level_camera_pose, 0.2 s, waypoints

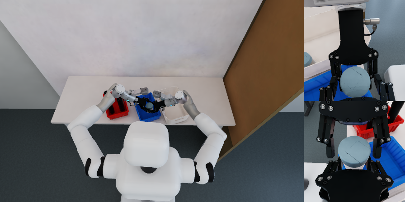R -18 1063 654, -82 58 3, 4 0 100, 45. L -21 1031 653, 76 65 -3, -4 0 -100, 67. Camera 1236, 0 83 56, 100 0 0
R496766414418558503504500600045 L495758413576565497496500400067

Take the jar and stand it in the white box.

R498766414418558504505500600032 L493756414576565498498500400068
